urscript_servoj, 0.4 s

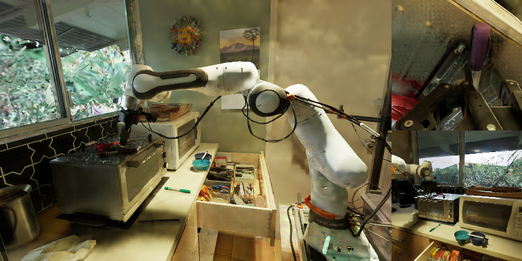R joints 13 31 -4 -64 14 112 -34, 770 173 274, 25 23 -94, -63 77 2, 30. Camera 203 765 517, 36 -90 -23, -93 -36 -4
servoj([0.2200, 0.5407, -0.0781, -1.1172, 0.2481, 1.9599, -0.5972])
rq_move(167)

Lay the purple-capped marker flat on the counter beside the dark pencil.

servoj([0.2257, 0.5618, -0.0778, -1.1110, 0.2411, 2.0007, -0.5996])
rq_move(165)
